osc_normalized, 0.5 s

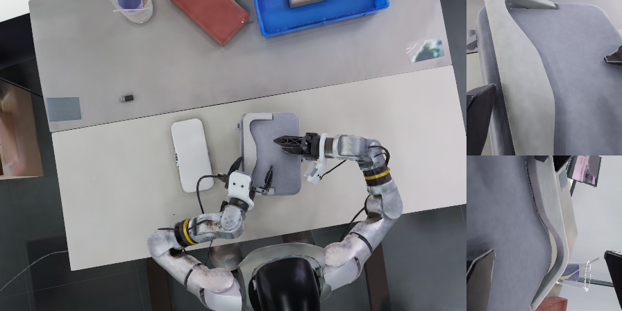R 305 -84 189, 28 87 -41, 28 33 90, 63. L 270 -10 181, 73 -54 -42, -47 -84 27, 76. Camera 259 50 1327, 4 -1 -100, -22 -97 0

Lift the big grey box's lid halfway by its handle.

[0.000, 0.002, -0.001, 0.000, 0.000, 0.000, -0.61, -0.034, -0.039, 0.108, -0.059, -0.075, -0.174, -0.85]
